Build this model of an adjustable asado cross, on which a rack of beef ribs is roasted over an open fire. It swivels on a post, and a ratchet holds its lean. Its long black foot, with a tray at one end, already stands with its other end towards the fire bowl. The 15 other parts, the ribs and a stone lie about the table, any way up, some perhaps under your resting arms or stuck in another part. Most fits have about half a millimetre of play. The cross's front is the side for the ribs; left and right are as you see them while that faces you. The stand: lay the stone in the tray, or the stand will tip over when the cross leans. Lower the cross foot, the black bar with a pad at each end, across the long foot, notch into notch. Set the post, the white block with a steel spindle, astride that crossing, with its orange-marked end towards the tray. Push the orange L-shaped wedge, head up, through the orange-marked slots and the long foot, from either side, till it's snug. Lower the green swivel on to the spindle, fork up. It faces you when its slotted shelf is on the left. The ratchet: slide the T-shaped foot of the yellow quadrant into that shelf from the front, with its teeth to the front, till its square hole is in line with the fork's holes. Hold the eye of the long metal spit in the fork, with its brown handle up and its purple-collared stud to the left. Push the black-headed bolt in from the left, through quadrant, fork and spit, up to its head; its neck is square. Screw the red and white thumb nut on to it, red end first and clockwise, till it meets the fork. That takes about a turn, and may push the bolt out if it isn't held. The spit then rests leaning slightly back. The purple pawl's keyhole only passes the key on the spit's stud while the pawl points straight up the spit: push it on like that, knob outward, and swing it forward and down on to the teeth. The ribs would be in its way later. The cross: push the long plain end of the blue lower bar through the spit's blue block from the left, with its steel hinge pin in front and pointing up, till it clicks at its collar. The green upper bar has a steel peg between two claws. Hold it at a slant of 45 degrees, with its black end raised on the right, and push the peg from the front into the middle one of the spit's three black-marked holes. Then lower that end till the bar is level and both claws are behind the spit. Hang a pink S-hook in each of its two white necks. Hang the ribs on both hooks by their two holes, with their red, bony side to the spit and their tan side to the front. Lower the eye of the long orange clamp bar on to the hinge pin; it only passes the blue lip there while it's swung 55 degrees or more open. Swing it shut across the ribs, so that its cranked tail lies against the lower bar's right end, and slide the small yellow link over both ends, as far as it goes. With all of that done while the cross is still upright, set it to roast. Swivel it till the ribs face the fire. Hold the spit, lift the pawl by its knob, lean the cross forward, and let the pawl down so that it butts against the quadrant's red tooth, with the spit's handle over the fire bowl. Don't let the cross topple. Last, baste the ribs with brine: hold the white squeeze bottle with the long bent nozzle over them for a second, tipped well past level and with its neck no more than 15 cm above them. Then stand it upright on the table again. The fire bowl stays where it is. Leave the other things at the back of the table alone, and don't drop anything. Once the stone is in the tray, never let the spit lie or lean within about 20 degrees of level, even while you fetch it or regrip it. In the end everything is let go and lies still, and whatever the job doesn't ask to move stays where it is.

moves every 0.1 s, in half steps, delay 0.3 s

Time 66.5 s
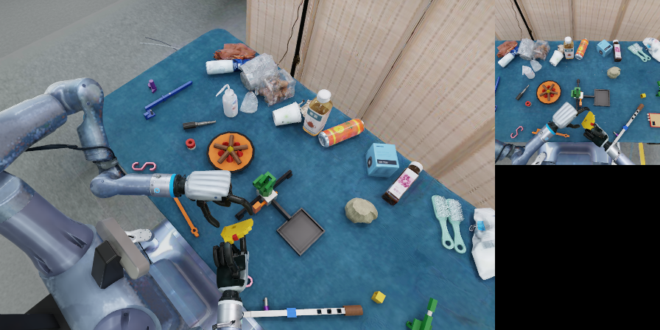C563 R490674288503423563521563575072e515635199 L490672299547561436586451516089e409622352

L506512489
L504512487
L506512489501500501500
L506506494501500501487
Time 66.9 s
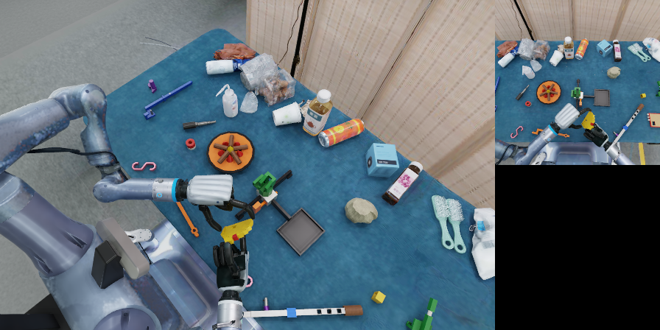C563 R490674288504423563521563575072e515635199 L491674297547561436586451516089e409624351

L506500497501500501487
L503500500500500500460
L501502499499500501460
L499502499499500501460
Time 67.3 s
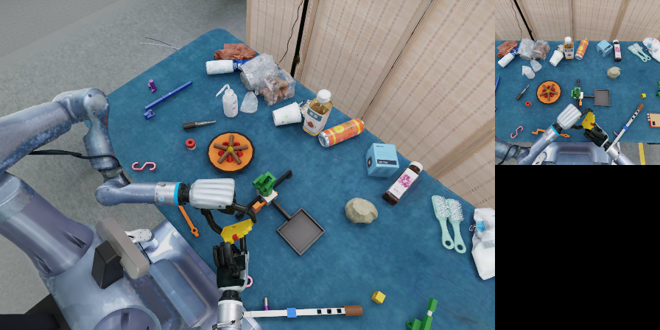C563 R490674288503423563521563575072e515635199 L492675295547561436586451515085e410626349

L499502499499500501460
L499502499500500500460
hold
hold
